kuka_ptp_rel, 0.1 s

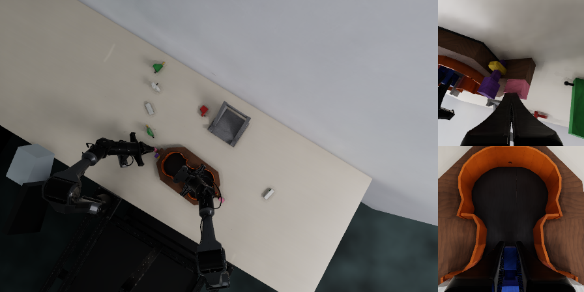R joints 37 117 -71 40 34 -78, 301 33 41, 6 50 -87, 99 -11 0, 12. L joints 14 102 -38 -73 45 -75, 317 234 65, 36 -59 -72, 57 75 -33, 0. Camera 399 -84 1314, 7 5 -100, 50 -86 -1

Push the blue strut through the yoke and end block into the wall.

R: PTP_REL {A1 -0.16, A2 -0.14, A3 0.24, A4 0.14, A5 0.00, A6 -0.29}
R: GRIP(0.0)
L: PTP_REL {A1 0.00, A2 0.01, A3 0.01, A4 -0.05, A5 0.00, A6 0.02}
